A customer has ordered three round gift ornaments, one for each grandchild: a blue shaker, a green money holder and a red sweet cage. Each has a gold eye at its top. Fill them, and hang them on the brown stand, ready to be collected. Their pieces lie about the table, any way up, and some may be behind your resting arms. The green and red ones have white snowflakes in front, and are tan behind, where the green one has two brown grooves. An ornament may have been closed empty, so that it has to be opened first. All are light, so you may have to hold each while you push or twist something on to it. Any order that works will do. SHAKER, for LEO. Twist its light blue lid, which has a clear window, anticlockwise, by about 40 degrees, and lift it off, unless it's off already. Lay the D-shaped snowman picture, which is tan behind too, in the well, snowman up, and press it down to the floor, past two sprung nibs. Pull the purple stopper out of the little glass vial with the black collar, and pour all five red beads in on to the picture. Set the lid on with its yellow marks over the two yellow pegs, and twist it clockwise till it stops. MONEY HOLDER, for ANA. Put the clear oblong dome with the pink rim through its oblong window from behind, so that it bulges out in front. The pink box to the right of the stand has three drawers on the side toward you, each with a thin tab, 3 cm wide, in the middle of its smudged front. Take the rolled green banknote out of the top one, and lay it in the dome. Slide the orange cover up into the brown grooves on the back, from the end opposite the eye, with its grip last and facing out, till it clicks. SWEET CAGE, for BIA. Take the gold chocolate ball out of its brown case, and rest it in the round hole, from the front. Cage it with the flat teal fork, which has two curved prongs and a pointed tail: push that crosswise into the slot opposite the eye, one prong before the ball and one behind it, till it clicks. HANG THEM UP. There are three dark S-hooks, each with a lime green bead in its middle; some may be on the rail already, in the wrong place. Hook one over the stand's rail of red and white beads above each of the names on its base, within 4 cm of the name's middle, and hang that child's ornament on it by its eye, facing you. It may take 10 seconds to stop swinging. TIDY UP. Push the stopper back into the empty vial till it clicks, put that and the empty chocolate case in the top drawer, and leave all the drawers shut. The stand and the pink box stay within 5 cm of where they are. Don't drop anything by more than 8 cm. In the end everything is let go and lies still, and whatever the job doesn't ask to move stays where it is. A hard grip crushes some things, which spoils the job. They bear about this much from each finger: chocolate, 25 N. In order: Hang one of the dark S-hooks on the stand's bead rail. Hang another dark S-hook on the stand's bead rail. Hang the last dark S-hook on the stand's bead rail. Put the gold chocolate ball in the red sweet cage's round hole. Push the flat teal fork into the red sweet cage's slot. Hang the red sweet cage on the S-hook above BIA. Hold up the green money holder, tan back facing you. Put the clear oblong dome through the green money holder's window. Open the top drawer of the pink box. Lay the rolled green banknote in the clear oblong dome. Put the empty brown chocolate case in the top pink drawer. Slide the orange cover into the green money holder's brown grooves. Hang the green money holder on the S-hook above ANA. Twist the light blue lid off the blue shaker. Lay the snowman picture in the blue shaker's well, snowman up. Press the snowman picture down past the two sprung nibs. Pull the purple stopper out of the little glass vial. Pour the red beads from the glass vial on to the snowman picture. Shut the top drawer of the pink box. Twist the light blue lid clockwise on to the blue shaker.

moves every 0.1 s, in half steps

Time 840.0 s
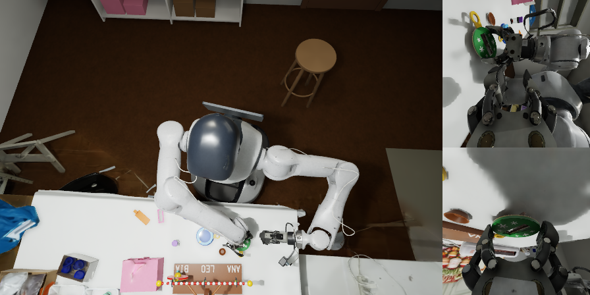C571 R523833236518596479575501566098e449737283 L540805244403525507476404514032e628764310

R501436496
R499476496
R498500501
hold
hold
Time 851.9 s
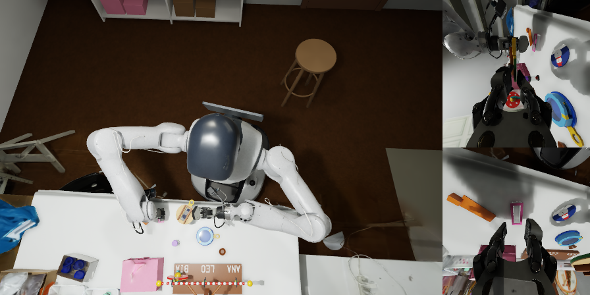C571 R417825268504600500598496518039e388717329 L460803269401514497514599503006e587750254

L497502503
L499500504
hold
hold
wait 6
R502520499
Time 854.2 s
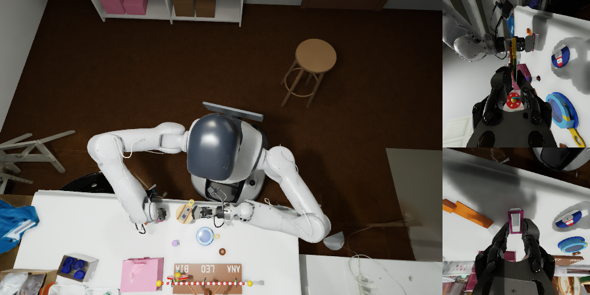C571 R418828269503600502598496517027e388718325 L459804270401513498513599500006e587751254

R500438494
R501478491e510486509
Re506492500
hold
hold
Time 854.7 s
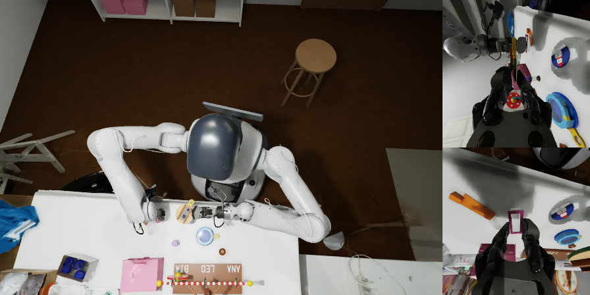C571 R418823268503600501598497517027e390714329 L459804270401513498513599500006e587751254

hold
R522462501503512497490
R546428503506526494490
R556410495502528495490
R556412495502528495490
R558420496504530494490
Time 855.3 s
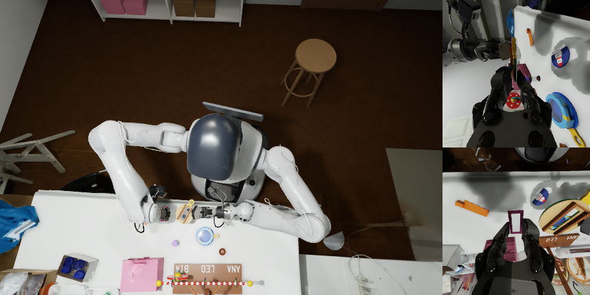C571 R430805269510599505599490492027e394709332 L459804270401513498513599500006e587751254

R558430496504530494490e534470507
R559448498504530494490e534472500
R552464498505530496490
R532482499503516497490
R529486498503514497490
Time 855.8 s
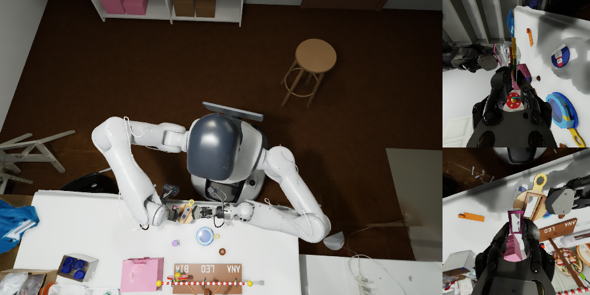C571 R443795269517598507594486468027e400704332 L459804270401513498513599500006e587751254

R536488500503520497490e531480497
R534490500503516497490e540474500
R517494500503510501490
R511504500501508502490
R513510500502506499490
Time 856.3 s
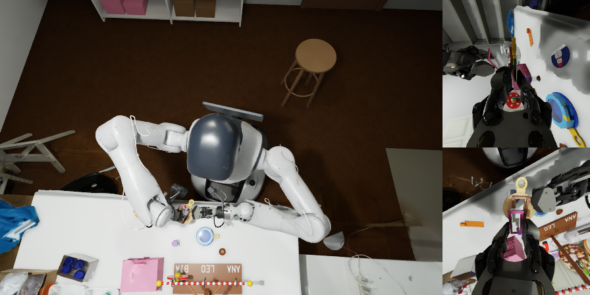C571 R449794269520598506589485457027e405701331 L459804270401513498513599500006e587751254

R514512503502504499490e533484497
R511512502502504499490e540480498
R503510501
R504510501500504500490
R509510501502504499490
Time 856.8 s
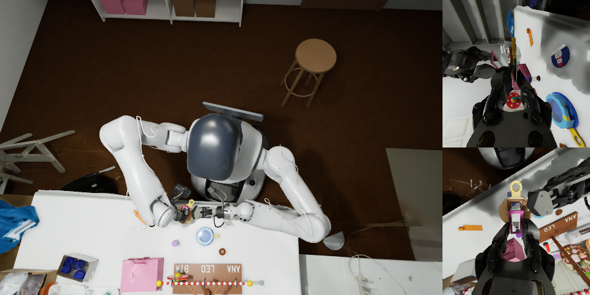C571 R452796269521598506587484453027e410698331 L459804270401513498513599500006e587751254

R508510504502504499490e526488497
R503506501e526488501
R496502501
hold
hold
